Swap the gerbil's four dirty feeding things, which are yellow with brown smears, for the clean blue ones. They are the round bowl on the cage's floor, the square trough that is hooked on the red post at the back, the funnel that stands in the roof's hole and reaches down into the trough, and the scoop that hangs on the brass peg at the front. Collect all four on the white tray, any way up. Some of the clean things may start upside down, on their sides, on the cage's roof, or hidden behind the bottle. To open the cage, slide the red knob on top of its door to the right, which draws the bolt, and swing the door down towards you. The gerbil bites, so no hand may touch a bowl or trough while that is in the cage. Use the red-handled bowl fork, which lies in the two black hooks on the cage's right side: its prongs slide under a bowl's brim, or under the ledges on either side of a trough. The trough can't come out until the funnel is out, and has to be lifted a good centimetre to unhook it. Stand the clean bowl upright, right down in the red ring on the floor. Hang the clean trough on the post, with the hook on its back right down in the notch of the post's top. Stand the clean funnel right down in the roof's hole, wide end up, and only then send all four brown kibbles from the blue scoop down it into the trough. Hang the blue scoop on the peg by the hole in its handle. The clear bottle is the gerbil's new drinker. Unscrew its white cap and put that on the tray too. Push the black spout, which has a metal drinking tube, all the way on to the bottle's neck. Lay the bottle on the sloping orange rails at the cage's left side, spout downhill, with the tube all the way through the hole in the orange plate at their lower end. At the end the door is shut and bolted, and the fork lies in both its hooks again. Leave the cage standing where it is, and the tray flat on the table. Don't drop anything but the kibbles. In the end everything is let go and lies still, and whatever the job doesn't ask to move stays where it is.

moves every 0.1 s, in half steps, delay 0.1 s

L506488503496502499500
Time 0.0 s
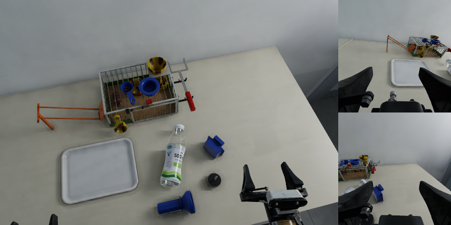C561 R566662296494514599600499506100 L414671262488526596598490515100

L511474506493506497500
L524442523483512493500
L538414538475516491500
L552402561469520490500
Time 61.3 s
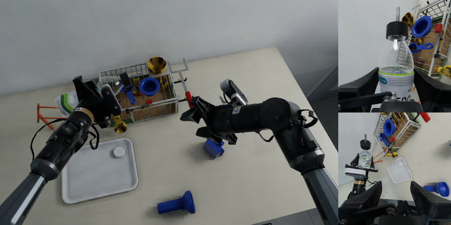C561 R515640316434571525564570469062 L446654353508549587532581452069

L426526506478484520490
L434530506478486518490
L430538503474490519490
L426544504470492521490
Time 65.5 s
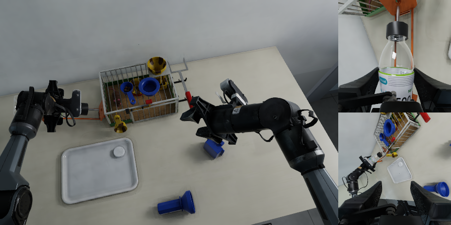C561 R515640316434571525564570469062 L404683354484589543498543410069

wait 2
L504502501
L506502501
L508504502
L510504502
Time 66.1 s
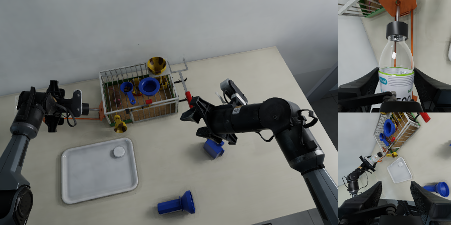C561 R515640316434571525564570469062 L405684354484589543498543410069

L512506502
L514506503
L510506502
L506504501
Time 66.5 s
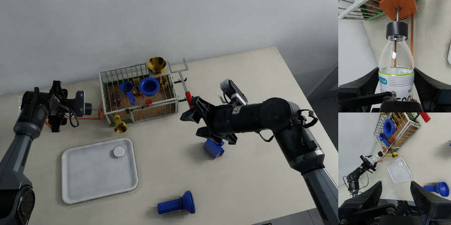C561 R515640316434571525564570469062 L407684354485589543499543410069

hold
hold
hold
hold
L502502502
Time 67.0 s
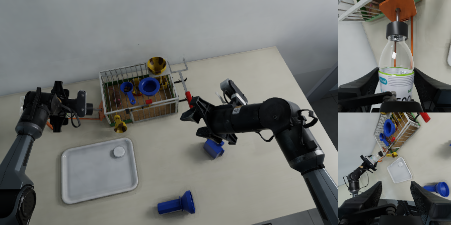C561 R515640316434571525564570469062 L408685354484589543499543410069

L507504503
L517510505502500498490
L525512507
L523510506
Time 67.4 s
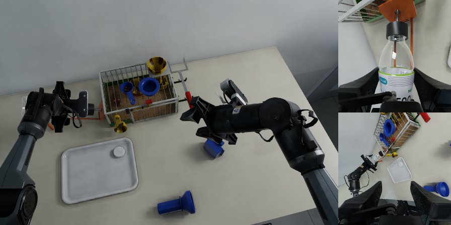C561 R515640316434571525564570469062 L409686355484589543499543410069

L520510504
L516510503
L513508505
L515508505
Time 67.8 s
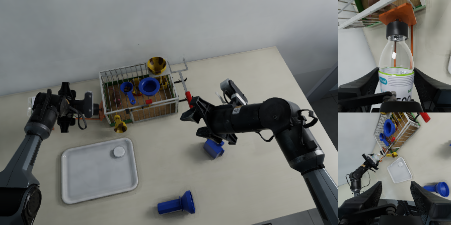C561 R515640316434571525564570469062 L412688355485589544499544410069

L511506504
L511504504
L511502506
L507500505
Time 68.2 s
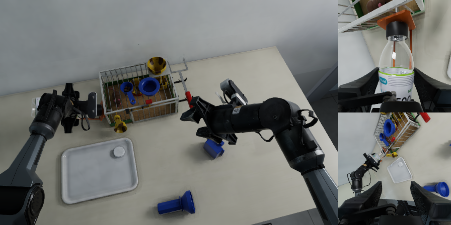C561 R515640316434571525564570469062 L415689356485589543499544410069

L503498505
L500498502
L500498502
L502496502500500500516
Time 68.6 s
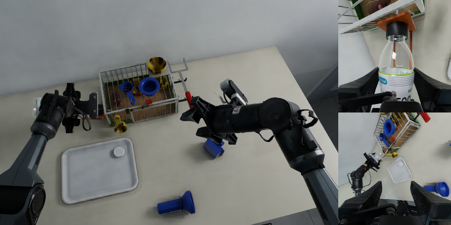C561 R515640316434571525564570469062 L415690356485589543499544410069

L502498502500500500516
L500498500500498500511
hold
hold
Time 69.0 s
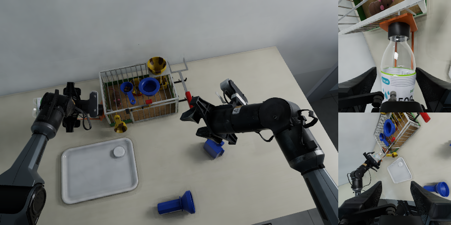C561 R515640316434571525564570469062 L415689357485588544499544410084

hold
hold
hold
hold
hold
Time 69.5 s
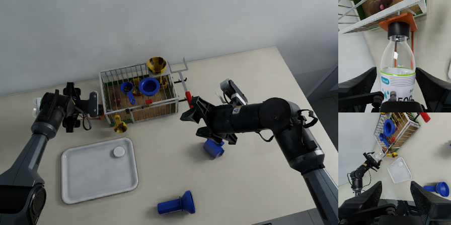C561 R515640316434571525564570469062 L415689356484589544500544410084

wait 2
R506506503505500497500 L501490494
R513512509507502493500 L504480491
R530524516517504487500 L508456477500502502500
R544534525524508480500 L515432466
R539530522522506482500 L512436470
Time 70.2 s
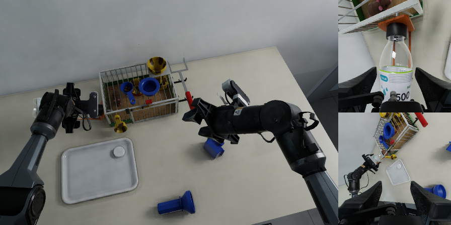C561 R518642317437572530566569472062 L416687354484589542500543410084

R544530525525506478500 L517452477504512513496
R552532526529506475500 L522468480504520523500
R560534526536506470500 L527484485502526531492
R564532527539504469500 L530486493506530534494
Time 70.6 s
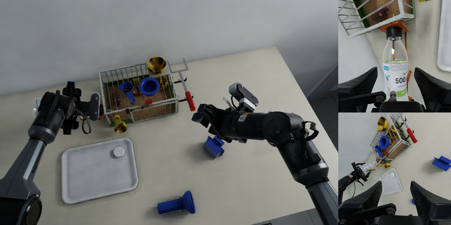C561 R525646320447574542574564480062 L419680350480588544491543410079

R565526525539502467500 L532482502510534534492
R563522522537500466500 L533476506512536535494
R559518520537498466500 L537472507512536533492
R558514517537498464500 L541470508512536533495
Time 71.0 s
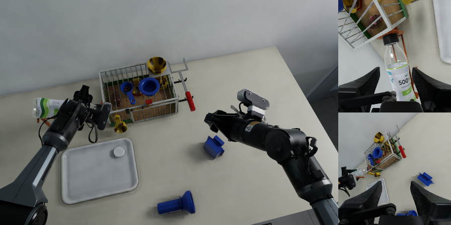C561 R535651323460572557584553492062 L425679350472582550468541415069

R553510512537496464500 L546470505512538531493
R551508512537494464500 L548472503512540531494
R546504507537492464500 L551478500510540531492
R544502506537492464500 L553482498508540530495
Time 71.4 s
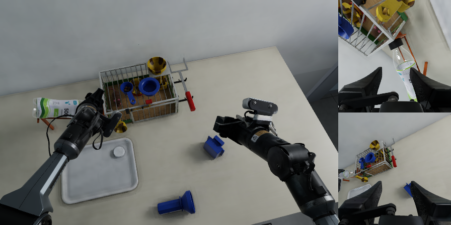C561 R543652324471566570593537504062 L432676350470574560445537426059

R538500503535492464500 L556490494507540530493
R535498500535490464500 L557494491507542530495
R529498497533488466500 L558504487503542529493
R523498496533488468500 L558512483501542529495
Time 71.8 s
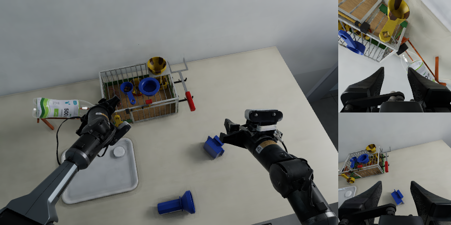C561 R550653324479555581598514515062 L442676349472567569423527443050

R517496497525490474500 L555524476499540528493
R511496498518494481500 L550528475497538528495
R506496501512496488500 L536520480496528520500
R502500500507498495500 L526518483497522516500
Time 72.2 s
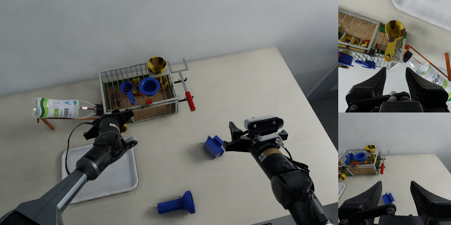C561 R553652323482549585598501520062 L450681345476566572411515457043

R500500502 L519518483495520513500
L516518483496518511500
L515516485496516509500
L514512489496514509500
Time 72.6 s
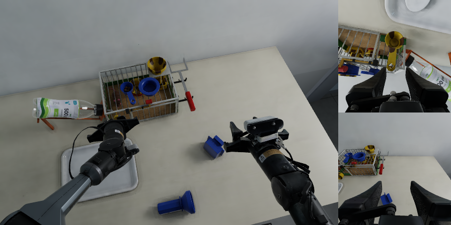C561 R553652324482547586598499521062 L453684343479566572407508465043

L512506492498512508500
L510506492499510506495
L508510489497510507500
L508512489497510507500
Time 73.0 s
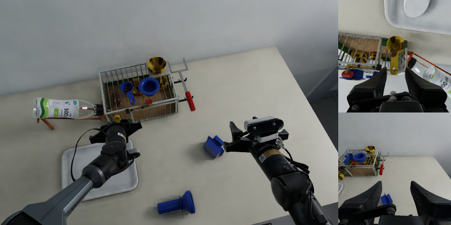C561 R553652324482547587598499521062 L455686342480566572405505470040

L508510491497510506500
L505506493497508504500
L503504494500506502500
L503502496
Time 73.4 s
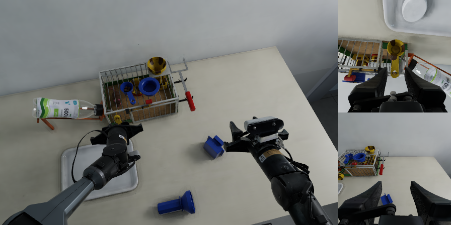C561 R553652324482547587598499521062 L456687341481567572404503472039

hold
hold
hold
hold
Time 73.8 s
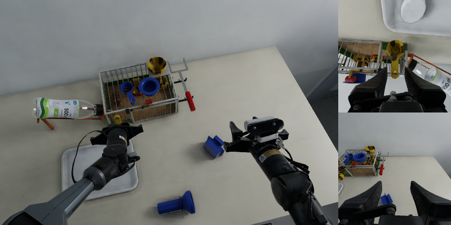C561 R553652324482547587598499521062 L456688340481567572404502473039

hold
hold
L500496500
hold
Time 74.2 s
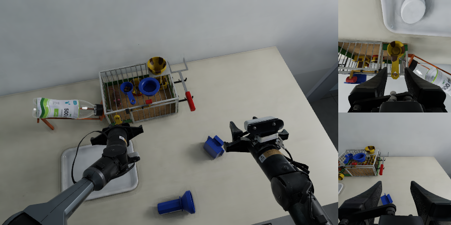C561 R553652324482547587598499521062 L456688340482567572403502474039

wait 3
L499504506
L498508510498500502500
L496516522
L494526531
L491538539498498502500
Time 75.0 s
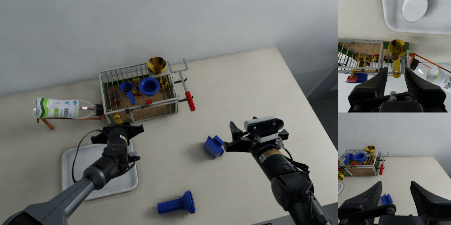C561 R553652324482547587598499521062 L457688342483566573403502475039

L488542542495496503500
L489532535
L491524527
L491516515
